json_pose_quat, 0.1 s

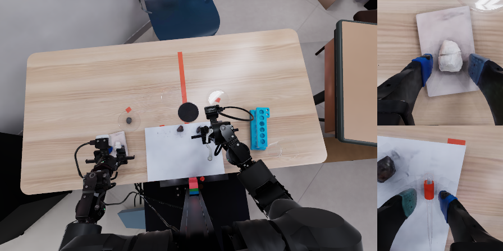R 239 -91 22, 11 1 -99, 7 -100 0, 27. L 224 279 26, 57 -1 -82, -2 -100 0, 40. Camera 142 10 752, 19 -2 -98, -10 -99 0
{"right": {"position": [0.239, -0.091, 0.022], "rotation": [0.003, -0.998, -0.034, -0.056], "gripper": 0.027}, "left": {"position": [0.224, 0.279, 0.026], "rotation": [0.002, 0.954, -0.008, 0.299], "gripper": 0.040}}

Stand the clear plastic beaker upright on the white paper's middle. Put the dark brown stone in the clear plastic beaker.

{"right": {"position": [0.237, -0.092, 0.045], "rotation": [0.004, -0.998, -0.033, -0.056], "gripper": 0.028}, "left": {"position": [0.222, 0.276, 0.051], "rotation": [0.004, 0.954, -0.010, 0.300]}}
